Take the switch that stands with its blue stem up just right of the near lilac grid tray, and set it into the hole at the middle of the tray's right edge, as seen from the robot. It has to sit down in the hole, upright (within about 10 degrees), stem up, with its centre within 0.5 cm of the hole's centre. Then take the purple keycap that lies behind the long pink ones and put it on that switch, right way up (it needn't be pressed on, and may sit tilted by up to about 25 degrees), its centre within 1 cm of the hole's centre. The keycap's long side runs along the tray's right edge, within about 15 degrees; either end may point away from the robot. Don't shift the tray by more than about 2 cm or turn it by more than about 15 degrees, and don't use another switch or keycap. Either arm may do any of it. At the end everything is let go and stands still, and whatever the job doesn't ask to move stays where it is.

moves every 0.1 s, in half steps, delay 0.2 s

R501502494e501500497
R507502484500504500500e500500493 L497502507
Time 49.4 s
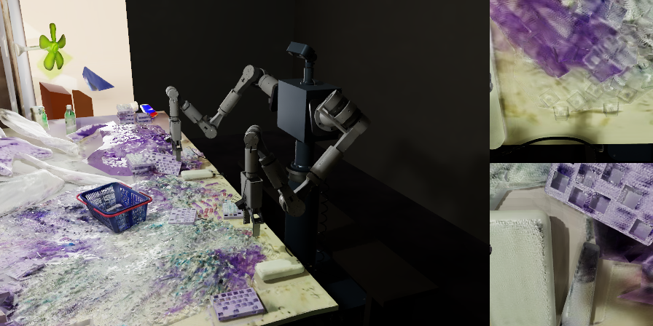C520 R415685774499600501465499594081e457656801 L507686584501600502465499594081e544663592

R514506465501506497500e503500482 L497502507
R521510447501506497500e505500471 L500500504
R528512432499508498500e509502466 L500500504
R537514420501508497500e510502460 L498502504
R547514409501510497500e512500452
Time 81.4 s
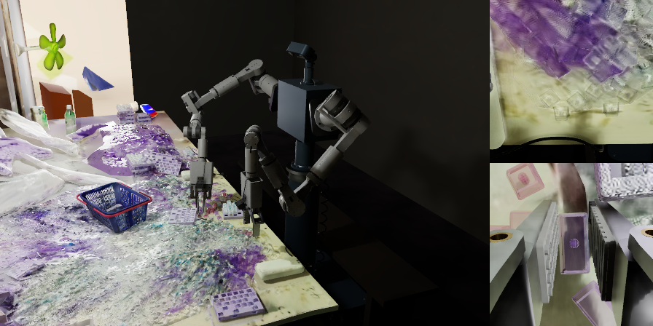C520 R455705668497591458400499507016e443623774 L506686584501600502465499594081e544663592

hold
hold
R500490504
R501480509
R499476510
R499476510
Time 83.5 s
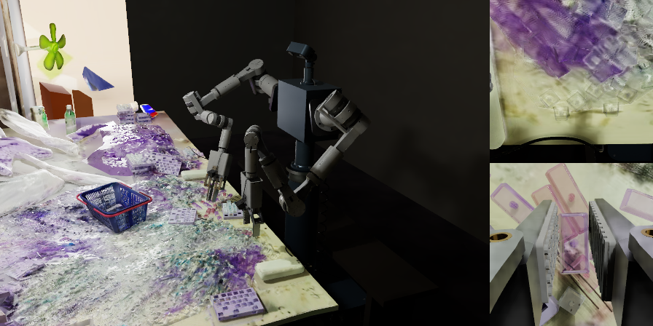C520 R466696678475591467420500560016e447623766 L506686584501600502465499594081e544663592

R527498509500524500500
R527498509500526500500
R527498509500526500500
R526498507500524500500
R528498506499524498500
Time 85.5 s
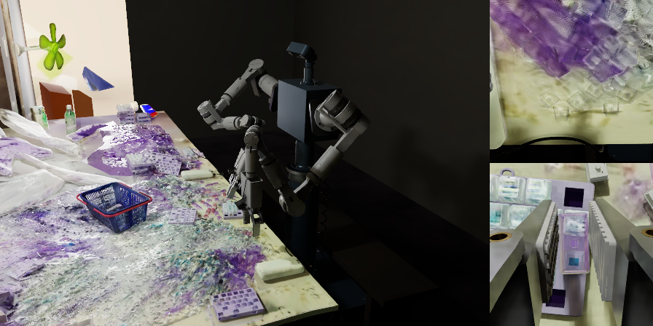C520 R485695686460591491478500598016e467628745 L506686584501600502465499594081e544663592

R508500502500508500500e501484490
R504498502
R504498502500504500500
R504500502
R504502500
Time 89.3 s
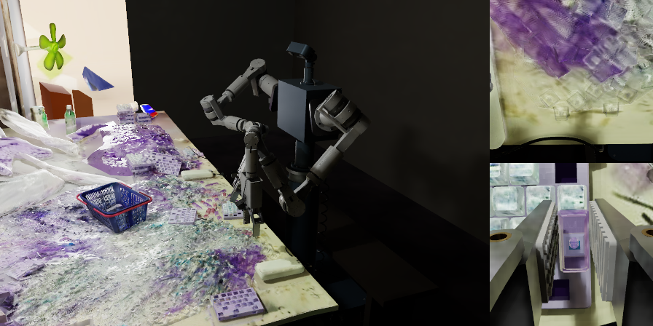C520 R488700687460591496488499599017e468622740 L506686584501600502465499594081e544663592

hold
R502502499500502500514
hold
hold
R500500500500500500495
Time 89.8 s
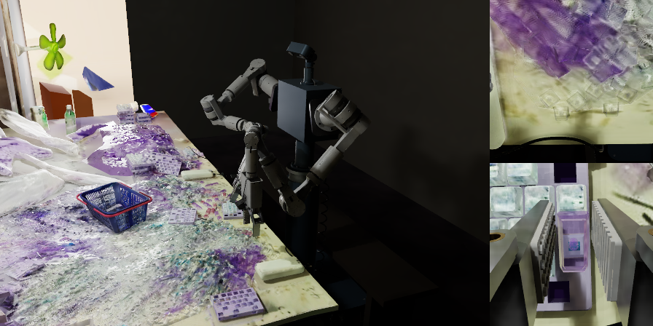C520 R487701687460591497489499599026e468621740 L506686584501600502465499594081e544663592

R500500500500500500495
R500500500500500500495
hold
hold
hold
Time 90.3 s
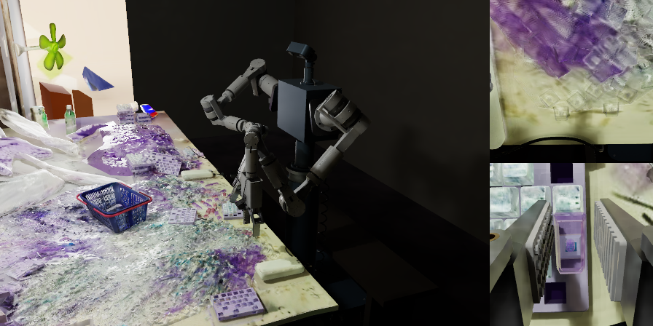C520 R487701687460591496489499599022e468621740 L506686584501600502465499594081e544663592

R500492500
R500486500
R500484500
R500482500
R499480498
R499478498
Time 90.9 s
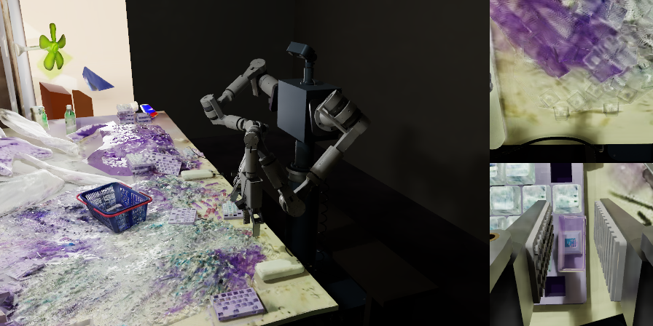C520 R488698687460592497489499599022e468620740 L506686584501600502465499594081e544663592

R500476500
R500476500e494472494
R499476498e493470493
R496474498
R499476498
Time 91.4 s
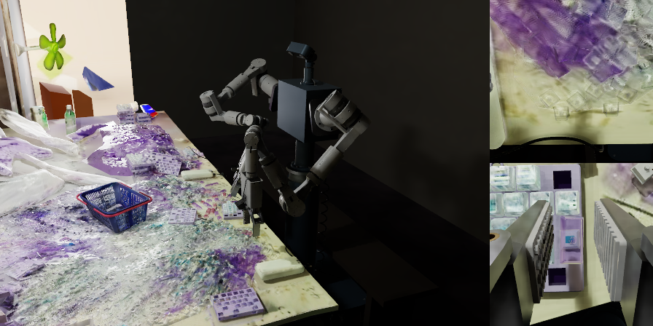C520 R488692687460592497489499599022e467616739 L506686584501600502465499594081e544663592

R500476500
R500486500
R499496498
hold
hold
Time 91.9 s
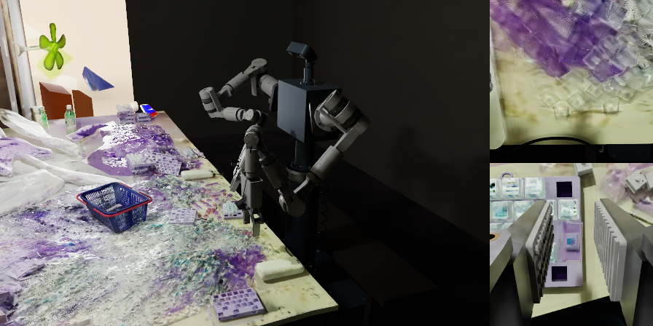C520 R488688687460592497489499599022e466612738 L506686584501600502465499594081e544663592

hold
hold
hold
hold
hold
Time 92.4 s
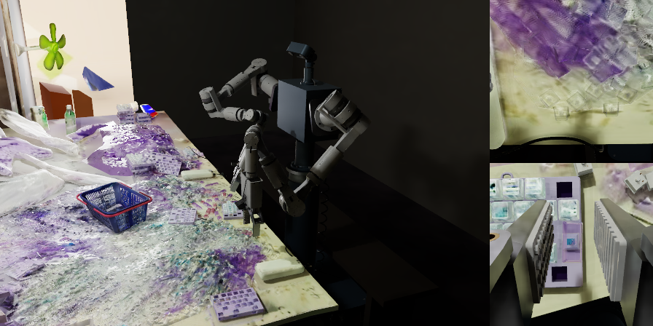C520 R488688687460592497489499599022e466612738 L506686584501600502465499594081e544663592

hold
hold
hold
hold
hold
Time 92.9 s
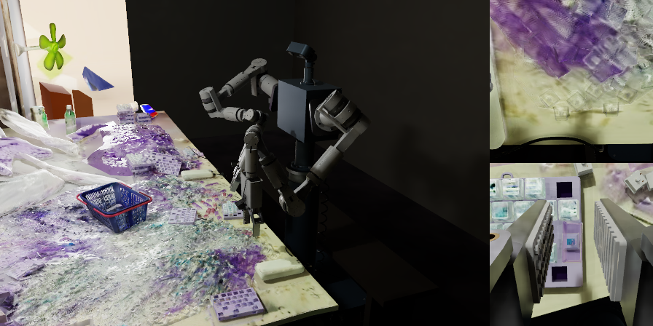C520 R488688687460592497489499599022e466612738 L506686584501600502465499594081e544663592

done
